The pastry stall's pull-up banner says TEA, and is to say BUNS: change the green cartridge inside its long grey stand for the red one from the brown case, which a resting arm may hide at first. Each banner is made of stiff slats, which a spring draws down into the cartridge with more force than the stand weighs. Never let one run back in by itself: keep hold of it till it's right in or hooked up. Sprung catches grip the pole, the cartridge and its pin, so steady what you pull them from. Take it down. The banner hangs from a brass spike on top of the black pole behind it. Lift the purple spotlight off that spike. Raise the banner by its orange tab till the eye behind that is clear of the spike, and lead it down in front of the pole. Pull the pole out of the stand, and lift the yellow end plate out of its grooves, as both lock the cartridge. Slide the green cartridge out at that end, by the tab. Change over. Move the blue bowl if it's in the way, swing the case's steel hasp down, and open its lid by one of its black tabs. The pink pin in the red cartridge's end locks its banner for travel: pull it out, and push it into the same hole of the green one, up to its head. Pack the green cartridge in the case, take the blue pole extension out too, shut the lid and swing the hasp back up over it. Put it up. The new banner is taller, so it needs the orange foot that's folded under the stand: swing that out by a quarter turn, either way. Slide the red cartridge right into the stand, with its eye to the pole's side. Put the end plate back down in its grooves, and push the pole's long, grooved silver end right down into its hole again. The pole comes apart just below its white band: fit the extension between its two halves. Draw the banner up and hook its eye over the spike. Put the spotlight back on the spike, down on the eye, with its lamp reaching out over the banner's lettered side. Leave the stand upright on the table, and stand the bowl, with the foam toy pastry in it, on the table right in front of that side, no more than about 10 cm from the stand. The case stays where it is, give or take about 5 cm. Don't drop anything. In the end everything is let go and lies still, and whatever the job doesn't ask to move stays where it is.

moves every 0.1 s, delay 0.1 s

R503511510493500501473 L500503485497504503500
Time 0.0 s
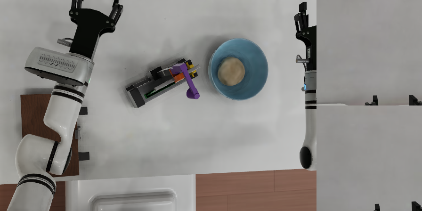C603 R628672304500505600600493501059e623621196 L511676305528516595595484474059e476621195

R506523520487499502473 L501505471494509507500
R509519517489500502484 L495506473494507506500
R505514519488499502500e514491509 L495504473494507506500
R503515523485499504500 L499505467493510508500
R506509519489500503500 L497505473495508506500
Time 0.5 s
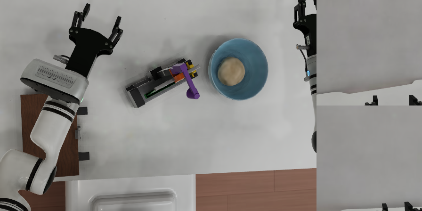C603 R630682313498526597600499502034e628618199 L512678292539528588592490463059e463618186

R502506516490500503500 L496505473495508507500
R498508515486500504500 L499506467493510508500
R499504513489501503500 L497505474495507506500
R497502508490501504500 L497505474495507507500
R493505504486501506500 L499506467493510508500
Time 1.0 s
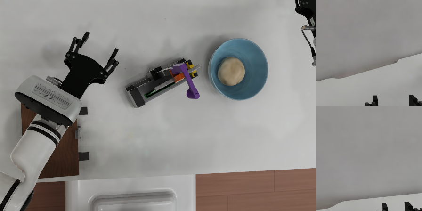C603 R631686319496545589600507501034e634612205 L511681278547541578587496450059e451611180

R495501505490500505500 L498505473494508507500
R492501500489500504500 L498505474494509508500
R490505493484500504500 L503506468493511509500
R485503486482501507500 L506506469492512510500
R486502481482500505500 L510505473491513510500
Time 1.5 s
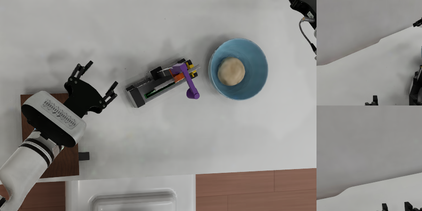C603 R626689318491566575598518496034e639606210 L512684262552557563577501436059e443602180

R486502474482500504500 L514504481492513510500
R485501471482501504500 L517503487492513510500
R488501468483500503500 L520503490492512509500
R490499467484500502500 L521501494493511508500
R494498476488501501500 L516501496495508506500
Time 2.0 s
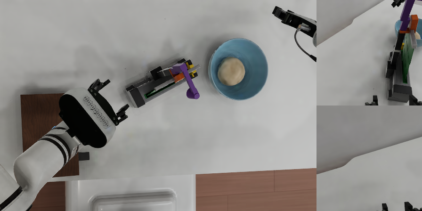C603 R618691302485585550596524488034e643599213 L520687253552575541560503420059e441596191

R494497475489500501500 L515502497495508505500
R494497468487500501500 L517505494494509506500
R496497469488500501500 L516503498495508506500
R496496470488500500500 L513512500497505504500
R497495466487501500500 L509522502499502502500
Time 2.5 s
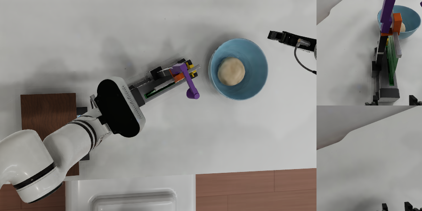C603 R615690287483594530596523482034e646594215 L528689251549583527548501412059e446593205

R497494467488500500500 L507525501
R499496480493500500500 L506514501
R499496484495500499500 L503504501
R499496482494500499500
R500496483494499500500
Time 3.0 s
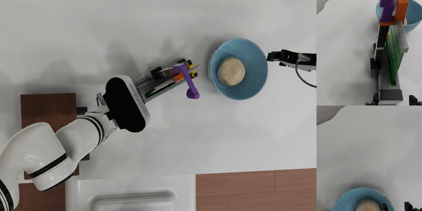C603 R613688274483597515595520477034e647591215 L530697251548584526547501412059e451597208

R500496487495500500500
R500497490496500500500
R499497492
R500498493498500499500
R502499492497500499500
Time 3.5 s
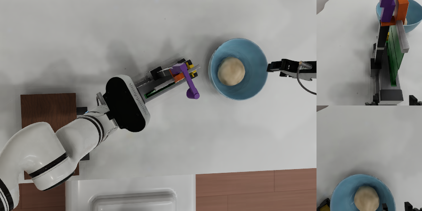C603 R612686268483598508595519476034e648590216 L530697251548584526547501412059e451597208

R501499492497500500500
R500498493497500500500
R500498496
R500499499
hold
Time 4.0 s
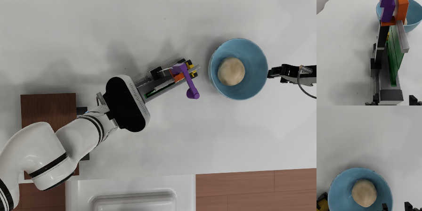C603 R612686265483598503595517475034e648590216 L530697251548584526547501412059e451597208

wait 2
R500511500 L504506502499501500500
R498519500 L507511504
R496521499 L508511505
R497514499 L506507502e507509499
R498512499 L504506501
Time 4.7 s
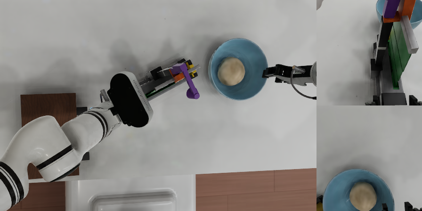C603 R612691265483599503595517475034e646592216 L532700252548584525546500411059e454598211

R497512499 L503506501
R497511499 L502506501
R498508499 L503503501
R498508500 L502504501
R497508500 L503505501
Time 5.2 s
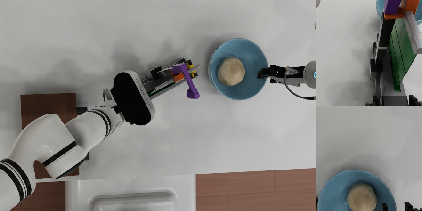C603 R611697265483599503595517475034e643595216 L534703253548584525546500411059e457600211

R497508500 L503505502e504507497
R497506501 L503503501e504507496
R498503500500500500467 L501503499499499500460
R498501500500500500467 L499502499500499501460
R498501500501500500480 L499500500500499501460
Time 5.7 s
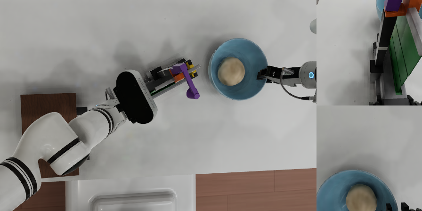C603 R611699265483599503595517475012e641596217 L535704254548584525546500411045e458602210

L500500499500500500460
L500500499500500500460
L499500501500500500460
hold
hold
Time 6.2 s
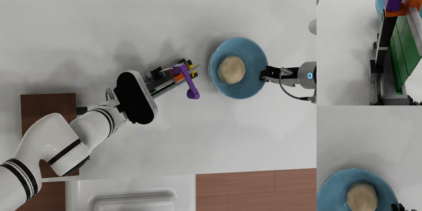C603 R610699265483598504595517475004e642596216 L535704253548584525546500411044e458603210

hold
hold
R500489498
R500478496
R500483483500501500497 L499500501500504500490
R498493470500502500497 L498500503500507500490
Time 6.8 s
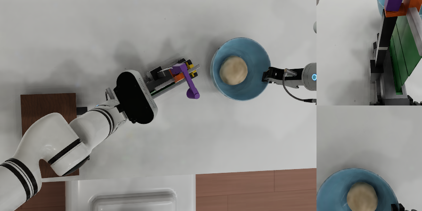C603 R610695264483598504595518474004e645594215 L535704253548584525545500411044e458602210

R498498465499502500497 L497500504500506500490
R498498468 L497500505500506500490e502503499
R498499467500502500497 L498500504499507500490e502509493
R497500463500503500497 L499501501498506499490
R499499478 L501501499499504499490
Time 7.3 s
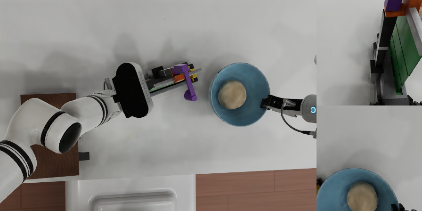C603 R608693246483598505593517468004e654594205 L533704256551584518531502405044e460600213

R496499479500501500497 L501500499499504499490
R492499473501503499497 L501500501499507500490
R489500463500502500497 L501500502499507500490
R494500478 L502500501499505499490
R488500483499501500497 L502500499499505499490
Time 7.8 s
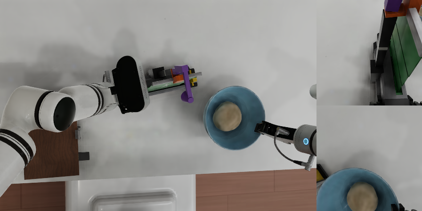C603 R604693233484598506592517465004e658596198 L533704257552584512521501402044e463602214

R479500481500503499497 L501500501499507499490
R470500473499502500497 L501500502499508500490
R467500480500502500497 L501500504500507500490
R464500487500502501497 L501500503500508499490
R461500491500501501497 L501500501499508499490
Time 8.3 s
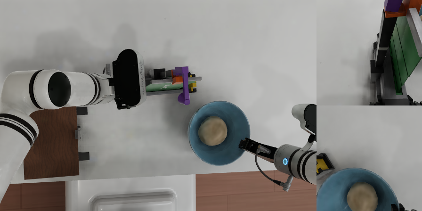C603 R593694224485599506590516458004e652603197 L532704258554584504507501400044e467603216

R476499496 L501500502499504500490
R475499497500500500497 L502500501
R470501498500503499497 L502501500
R459500496500502501497 L502501500
R475499497 L502501500
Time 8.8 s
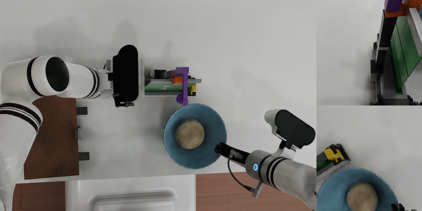C603 R578694222486599507588516454004e641611201 L532704258554584500501500400044e471603218

R478499498
R478500499501501499497
R474499497501501501497
R480500497
R485500499500501500497
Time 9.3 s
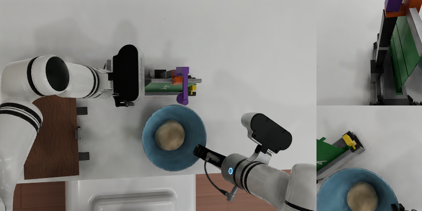C603 R566694221485599508586516453004e630615204 L532704258554584501501500400044e472603218

R490503500
R494506500
R496507500e497497506
R496506499e498496507
R498505501
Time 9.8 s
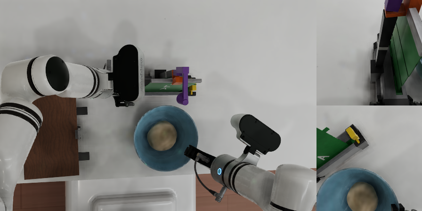C603 R563697220485599507586516451004e627616205 L532704258554584501501500400044e472603218

R499505501
R499506501
R498503500
hold
hold
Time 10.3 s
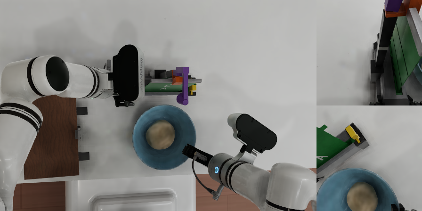C603 R562699221486599508586516452004e626616205 L532704258554584501501500400044e472603218

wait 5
R500500500500500500529
R500500500500500500529
R500500500500500500522
R500500500500500500505
hold
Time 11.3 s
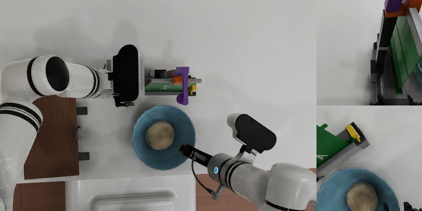C603 R562699220485599508586516452031e627615206 L532704258554584501501500400044e472603218

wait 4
R503485500
R505470499
R509469512497506504495
R513474523494511508495
R517477531494514509500
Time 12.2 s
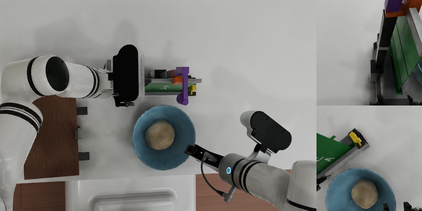C603 R564689222481598505583518447029e630613207 L532704258554584501501500400044e472603218

R516478529493515509500
R516479530492515509500
R516480530492515509500
R511479529493516509500
R507478528493515510500
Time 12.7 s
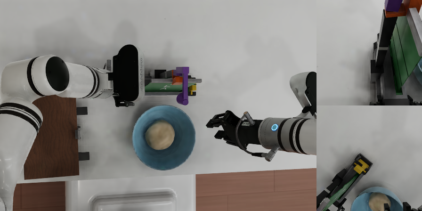C603 R571677237465594499563523426027e642606207 L532704258554584501501500400044e472603218

R500477526493514510500
R496477526492515510500
R487475524492514510500
R484474523493514509500
R481473522493514510500
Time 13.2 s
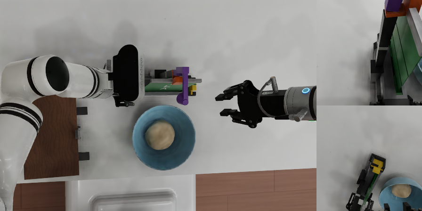C603 R569665250447585498536520409027e643603209 L532704258554584501501500400044e472603218

R481474522492513510500
R480474522493513510500
R479474522493514510500
R485484516495509507500
R490494509498505504500
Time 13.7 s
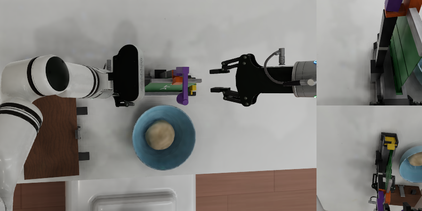C603 R560653261433574502510512401027e640602213 L532704258554584501501500400044e472603218

R493498506498503503500
R494499505498503502500e499498502
R494498506499503502500
R494498506499503502500
R496499505
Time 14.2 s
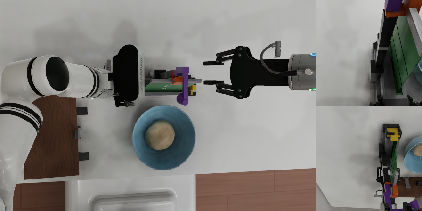C603 R556651264430571504504509400027e638602214 L532704258554584501501500400044e472603218

R497499502
R499499501
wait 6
R493506501
R488512501
R486513499
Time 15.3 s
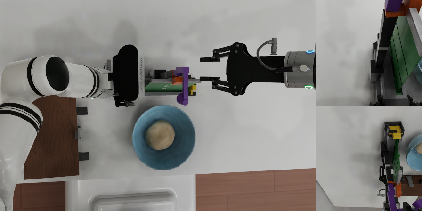C603 R554653265429571505502509400027e637602215 L532704258554584501501500400044e472603218

R490509500
R492507500
R493507500
R494506499
R496504499
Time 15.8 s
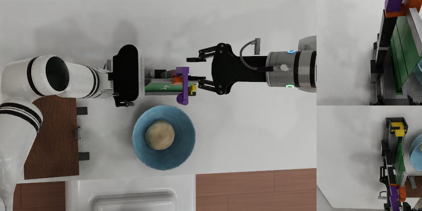C603 R550657265429570505502508400027e634604215 L532704258554584501501500400044e472603218

R496504499
R495505499
R494506499
R495505499
R497502499500500500473
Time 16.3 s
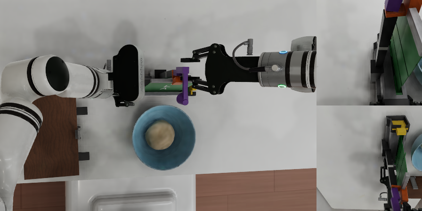C603 R548659265429570505502508400027e632605215 L532704258554584501501500400044e472603218

R499501499500500500473
R500501499500500500486
R500501499500500500489
R500501500500500500489
R500501500500500500489
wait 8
R501491499
R501481499
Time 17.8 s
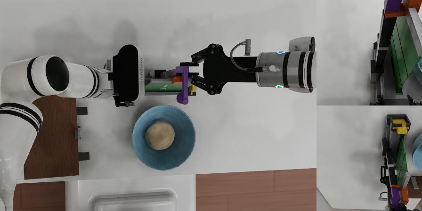C603 R547659265429570505501508400012e632605215 L532704258554584501501500400044e472603218

R509479503502498497490
R516482505503497494490
R527492508504497491490
R534498509505495488490
R533501508504496489490
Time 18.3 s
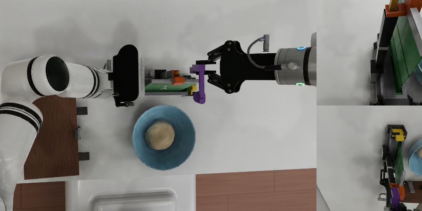C603 R555653266436577504507511401012e635599218 L532704258554584501501500400044e472603218

R532501508504496489490
R535502507504495487490
R532500508504496489490
R531501508504496489490
R535504507504495487490
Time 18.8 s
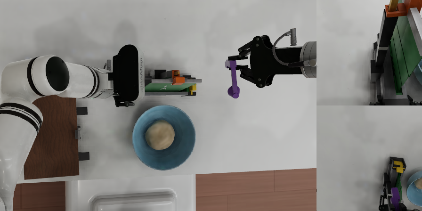C603 R572655269453588505517515403012e639592221 L532704258554584501501500400044e472603218

R531503507504496489490
R531504507504496489490
R533506506505495488490
R529505506504496489490
R529508505504496489490
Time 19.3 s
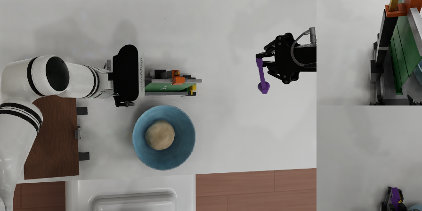C603 R588659271472596508528516405012e641588222 L532704258554584501501500400044e472603218

R532511506505495488490
R529510505504496489490
R529512504504496489490
R530514504504495488490
R528513503503496489490
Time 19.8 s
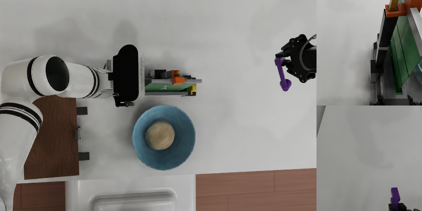C603 R604666273492599513540515409012e643587221 L532704258554584501501500400044e472603218

R527514503504496490490
R529517503505496489490
R528516502504496489490
R525515503504496490490e502501498
R527517503504496489490
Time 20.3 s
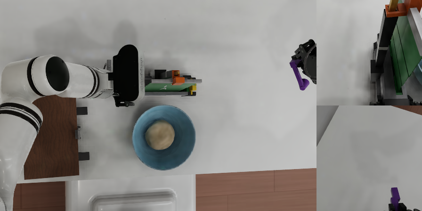C603 R618675274511597519549512414012e644589219 L532704258554584501501500400044e472603218

R528515503503496489490
R526516503504496489490
R527518503504496489490
R525517501503496490490
R526516502504496490490
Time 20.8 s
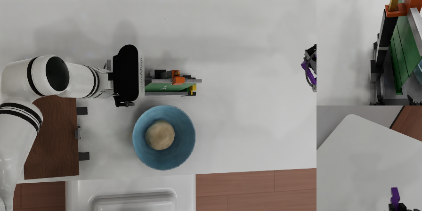C603 R633683275529592527558506418012e645592217 L532704258554584501501500400044e472603218

R528517502504496489490
R526517501503496489490
R525517502504496489490
R527518502504496489490
R526517501503496490490
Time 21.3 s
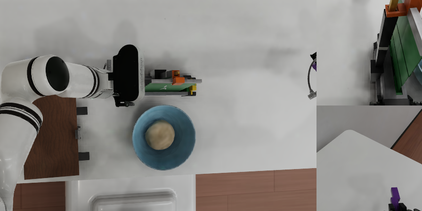C603 R648692276545582536564498424012e643598214 L532704258554584501501500400044e472603218

R524518502503496490490
R522519502503497491490
R519518500503497492490
R510510500502498496490e491500506
R503512499e489497510
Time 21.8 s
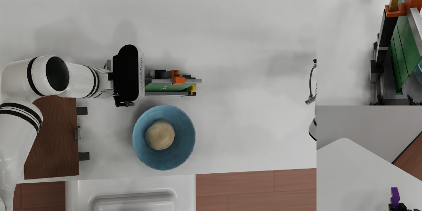C603 R659701276555572543568491427012e638605211 L532704258554584501501500400044e472603218

R501510506
R500511503501500499490
R498510502
R498508502e488500506
R499506502e489498508
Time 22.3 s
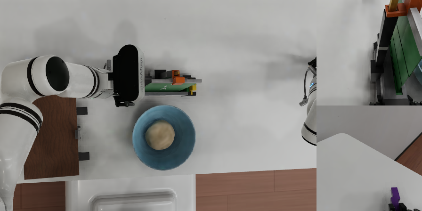C603 R660707276556571543568490428012e633607213 L532704258554584501501500400044e472603218

R499504504
R499506503
R499507501
R498504500
hold
